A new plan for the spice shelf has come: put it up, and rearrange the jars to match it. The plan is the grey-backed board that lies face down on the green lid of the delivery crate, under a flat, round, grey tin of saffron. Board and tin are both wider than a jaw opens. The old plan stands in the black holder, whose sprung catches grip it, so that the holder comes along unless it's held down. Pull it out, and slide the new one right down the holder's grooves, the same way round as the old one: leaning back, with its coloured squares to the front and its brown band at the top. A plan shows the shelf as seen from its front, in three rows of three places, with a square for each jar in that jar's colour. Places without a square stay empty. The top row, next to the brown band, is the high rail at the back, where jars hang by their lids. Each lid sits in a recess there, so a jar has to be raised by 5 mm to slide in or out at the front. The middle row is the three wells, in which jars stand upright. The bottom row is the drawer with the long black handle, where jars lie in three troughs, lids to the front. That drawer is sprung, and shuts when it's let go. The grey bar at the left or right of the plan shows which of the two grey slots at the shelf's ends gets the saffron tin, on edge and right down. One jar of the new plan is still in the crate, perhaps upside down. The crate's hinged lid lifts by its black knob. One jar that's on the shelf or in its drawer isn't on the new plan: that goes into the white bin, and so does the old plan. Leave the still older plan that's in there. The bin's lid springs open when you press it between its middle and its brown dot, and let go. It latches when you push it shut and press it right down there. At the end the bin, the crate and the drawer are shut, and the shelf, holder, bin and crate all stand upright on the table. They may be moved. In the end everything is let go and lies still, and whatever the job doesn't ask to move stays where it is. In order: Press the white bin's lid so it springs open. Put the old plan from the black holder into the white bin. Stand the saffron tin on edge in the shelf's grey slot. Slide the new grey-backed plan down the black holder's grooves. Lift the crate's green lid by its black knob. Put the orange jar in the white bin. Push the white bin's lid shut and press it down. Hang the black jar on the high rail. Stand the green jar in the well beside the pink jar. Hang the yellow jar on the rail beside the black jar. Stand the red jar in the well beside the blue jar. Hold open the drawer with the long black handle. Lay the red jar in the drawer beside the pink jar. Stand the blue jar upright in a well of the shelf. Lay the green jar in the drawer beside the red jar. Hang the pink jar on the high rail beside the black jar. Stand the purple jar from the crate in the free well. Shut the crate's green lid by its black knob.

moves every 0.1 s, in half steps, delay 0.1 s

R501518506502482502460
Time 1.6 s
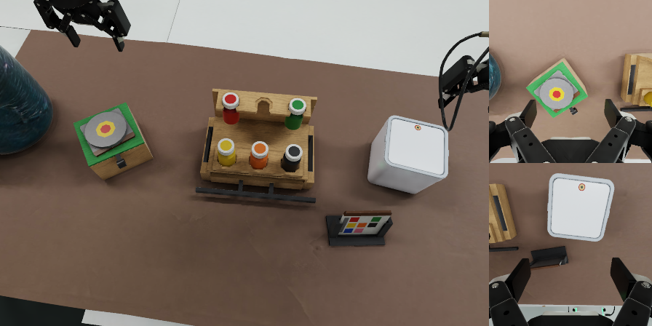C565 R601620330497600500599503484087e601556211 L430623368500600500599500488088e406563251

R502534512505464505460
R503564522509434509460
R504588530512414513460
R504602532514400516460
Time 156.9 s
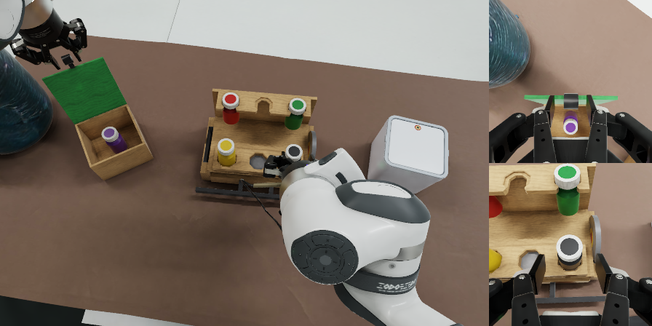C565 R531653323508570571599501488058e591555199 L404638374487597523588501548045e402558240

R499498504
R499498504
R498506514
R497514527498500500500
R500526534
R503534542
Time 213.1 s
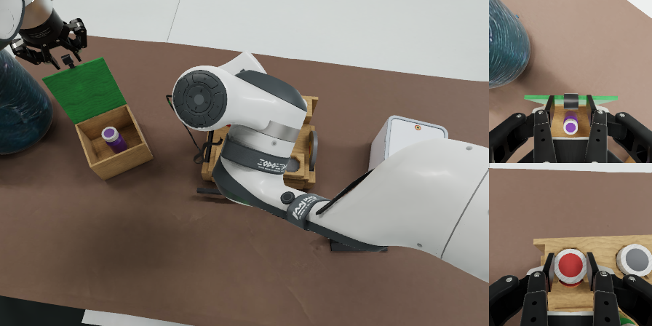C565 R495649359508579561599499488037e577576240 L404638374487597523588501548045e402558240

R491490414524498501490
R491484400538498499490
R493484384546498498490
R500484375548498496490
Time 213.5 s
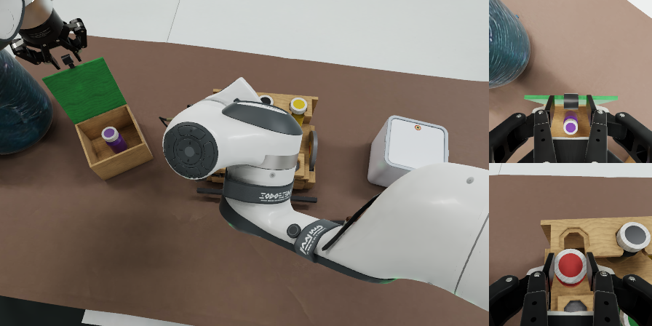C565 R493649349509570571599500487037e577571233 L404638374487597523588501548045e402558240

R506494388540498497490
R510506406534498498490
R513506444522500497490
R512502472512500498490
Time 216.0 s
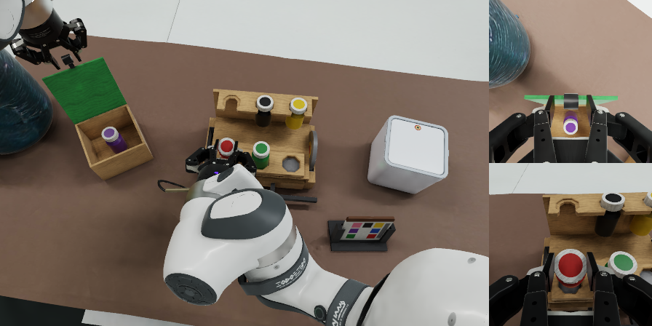C565 R493651330509550586599501489037e577563220 L404638374487597523588501548045e402558240

R496504503
R496504503
R496504503
R496504503
R496504503
R496504503
R496504503
R496504503
R496504503
R496504503
R496502503
R496500503
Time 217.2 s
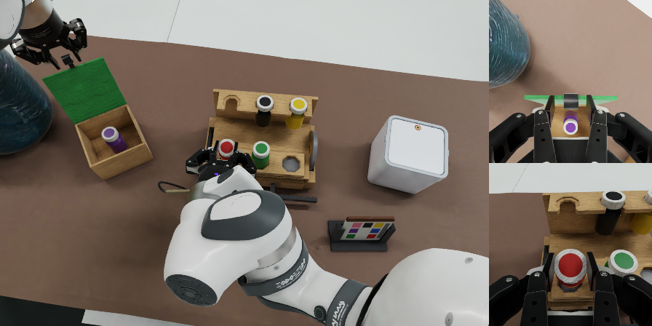C565 R493652330509550586599501489037e577564220 L404638374487597523588501548045e402558240

R497498504
R497498504
R497498504
R497498504
R498500502
hold
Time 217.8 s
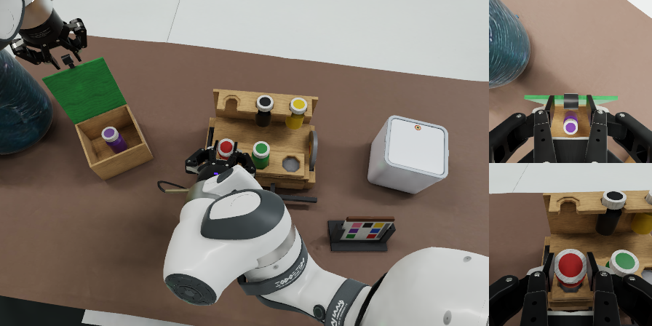C565 R493652330509550586599501489037e577564220 L404638374487597523588501548045e402558240

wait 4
R500504500
R500510500
R502514498
R502516498
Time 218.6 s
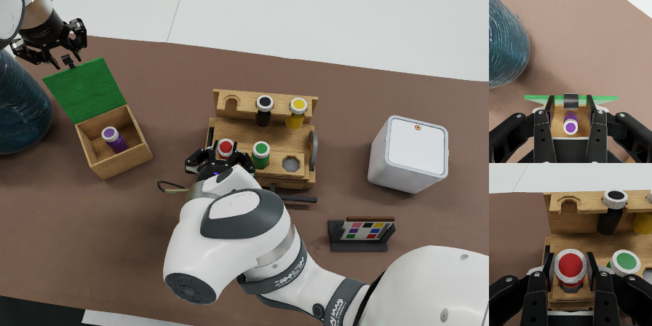C565 R493653330509550586599501489037e577564221 L404638374487597523588501548045e402558240

R501516496
R501516494
R503514490
R502512488
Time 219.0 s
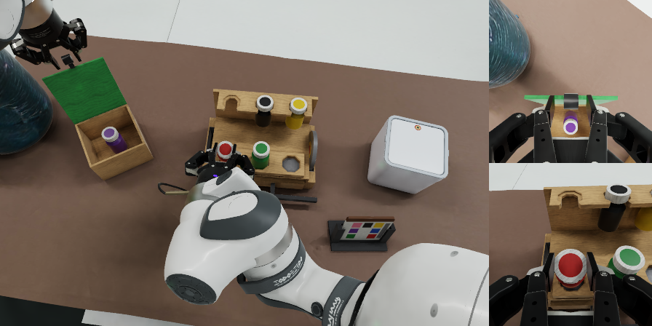C565 R492655330509550586599501489037e576565222 L404638374487597523588501548045e402558240

R504512487
R506512487
R508514487
R508518485
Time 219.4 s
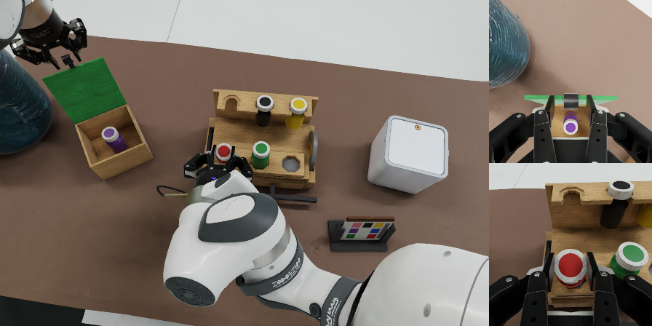C565 R492656330508550586599502490037e575565222 L404638374487597523588501548045e402558240

R509520489494502501490
R509524491488502500490
R509524495482502500490
R510524499476502501490
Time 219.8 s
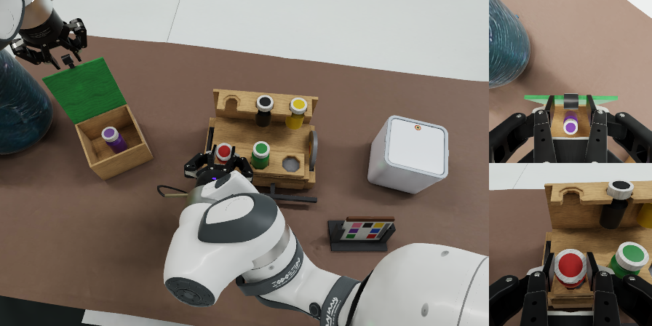C565 R492657330509550586599502489037e576565222 L404638374487597523588501548045e402558240

R506522501472502502490
R504520503468500502490
R503520506468500502490
R501516508468500502490
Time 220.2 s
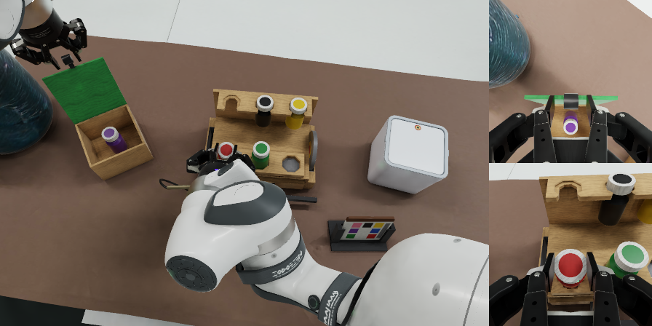C565 R493658332509559581599501488037e576565223 L404638374487597523588501548045e402558240

R501514506472500502490
R499514506476500501490
R499512506480500503490
R501512506482500502490
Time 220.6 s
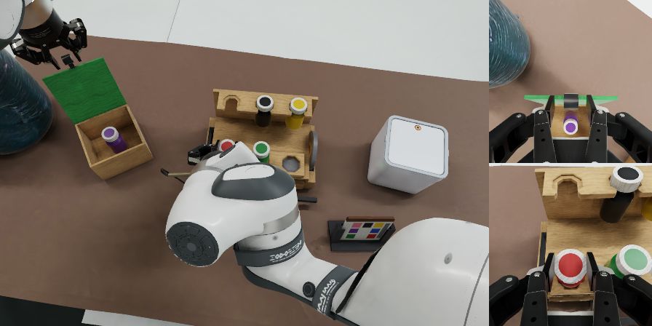C565 R493659334509565575599501488037e577566225 L404638374487597523588501548045e402558240

R501510504484500502490
R500508502488500502490
R500506500490500501490
R502506498490498501490
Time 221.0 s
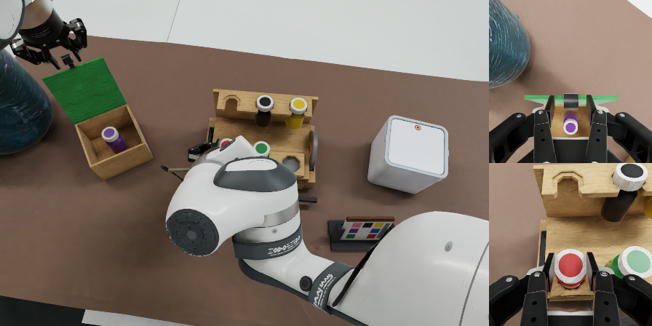C565 R493659334508567573599501488037e577567226 L404638374487597523588501548045e402558240

R502504498490498501490
R502504498490500501490
R499504496492500501490
R499504496
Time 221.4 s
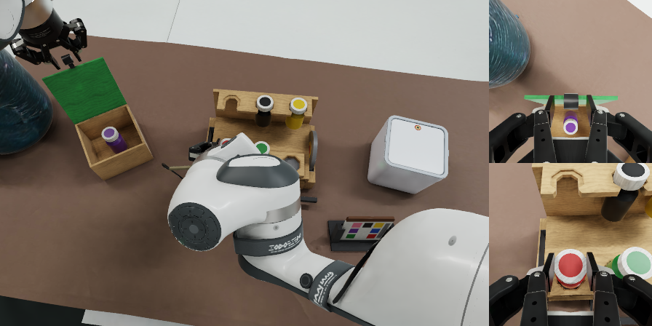C565 R494660335508569572599501488037e577567227 L404638374487597523588501548045e402558240

R497504494
R497502494
R499500494
R499500496
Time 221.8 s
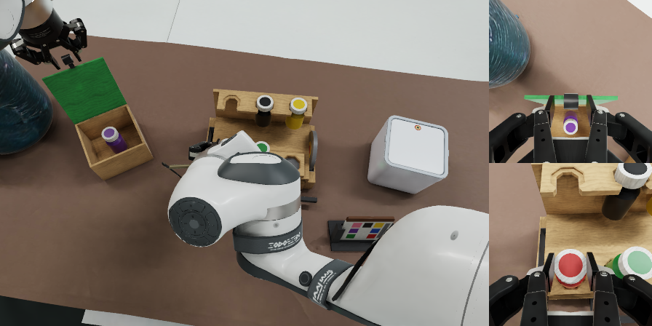C565 R493660335508570571599501488037e577567227 L404638374487597523588501548045e402558240

R499500496
R499500496
R499500496
R499500496
R499500496
R499500496
R499500496
R499500496
R499500496
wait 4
R502500498500500500521 L500500500500500500482
R502500498500500500521 L500500500500500500482
R502500498500500500521 L500500500500500500483
R502500500500500500516
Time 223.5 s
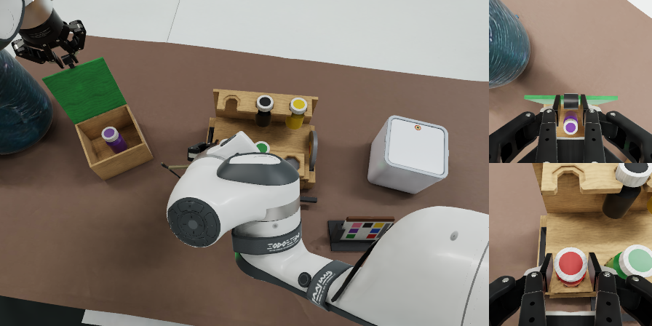C565 R493660334508571570599501488048e577567227 L404638374487597523588501548028e402558240

R509500505
R511500507
R511500507
R509500507
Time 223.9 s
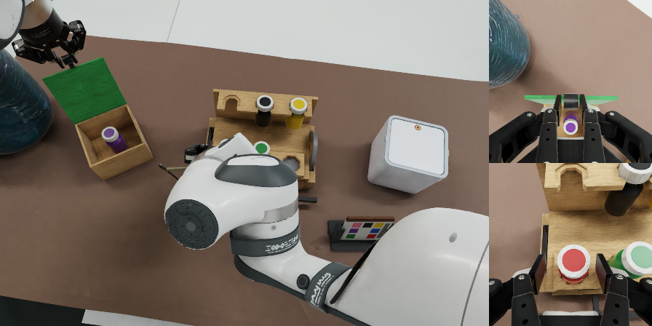C565 R492660333507571570599501489058e577567227 L404638374487597523588501548027e402558240

R509498505
R504498503
hold
hold
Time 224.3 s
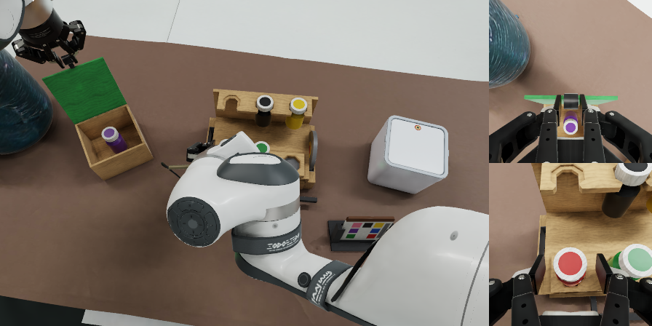C565 R493660334508571570599501488058e577567227 L404638374487597523588501548027e402558240

R499478480 L505472493
R501458460 L508446485
R540444452498502500500 L537434459499522494500
R582438451496504501500 L566432433498542488500
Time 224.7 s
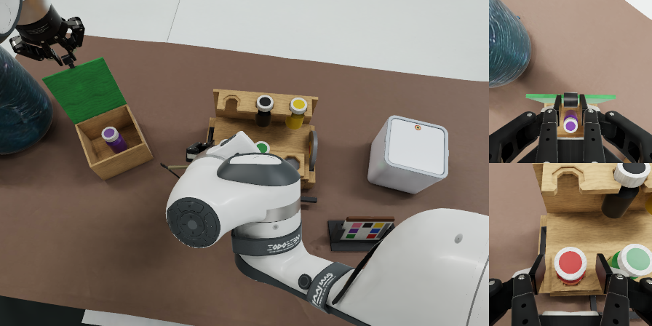C565 R493658333508571570599501488058e578566225 L405635374487597522588501547027e402558239

R626442461494506501500 L595446407498564482500
R654450474492508501500 L606464387497574480500
R667460480490508503500 L613484376497582480500
R665464482490508503500 L612498372497586480500
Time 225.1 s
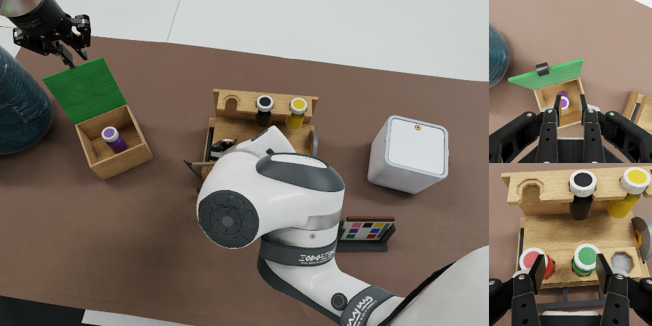C565 R509651329511574566599500484058e585559214 L419626365503598522598493517027e401556231

R661466483491508505500 L609520375501588478500
R655466482493506505500 L605538379505590477500
R653466482493506505500 L594566389511590474500
R651466480492506503500 L584588400516588472500
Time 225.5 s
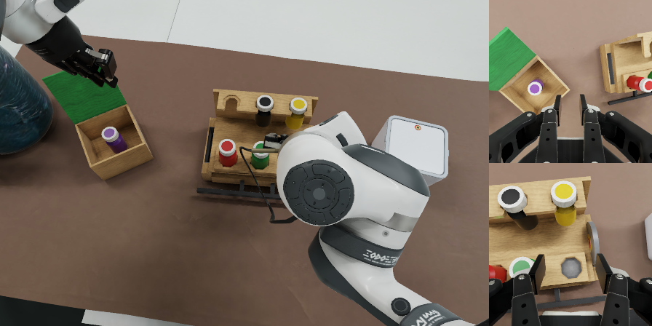C565 R534646330513578561598500480058e592555202 L437628349524596514593482469027e399555222

R649466481492506503500 L573606412522582471500
R645466483493506505500 L564618417526578470500
R627470485493506505500 L562622421530574470500
R611474487495506505500 L560620422532572468500
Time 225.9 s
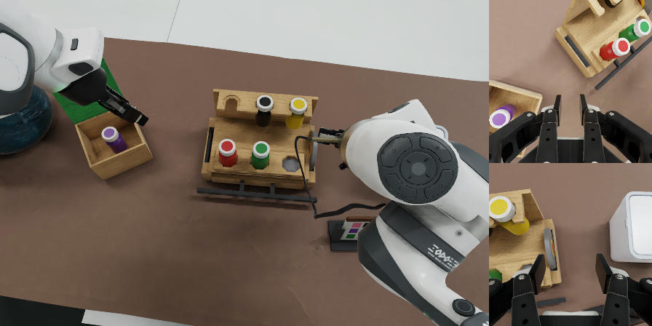C565 R561641329515582555597499475058e598554191 L451646336546589506561474425027e396555220

R567482487 L561620423536568467500
R531490488 L559622430538566467500
R505494489 L556624436541562470500
R495496491 L537594457530542482500
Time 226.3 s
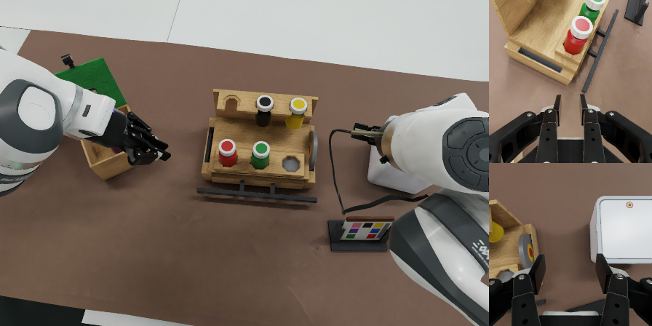C565 R570640328515583554596500473058e600554187 L460660327563578502528480406027e396555223

R495496493 L537598459530544482500
R495494495 L537588463528542482500
R495494495 L539590459527544478500
R496496497 L522570469517530488500
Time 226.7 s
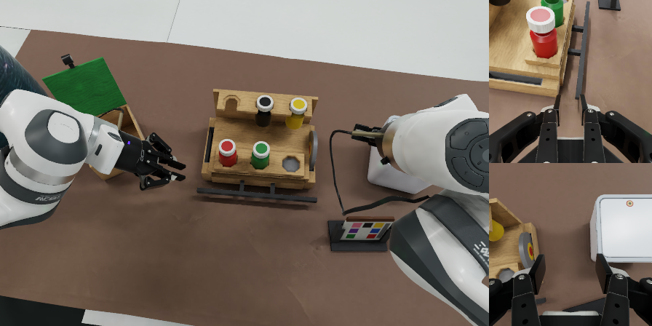C565 R570639327515583554596500473058e600554187 L468673320572569497501495400027e400556230

R496498499 L508546481507514495500
L501522492
L500504498
hold
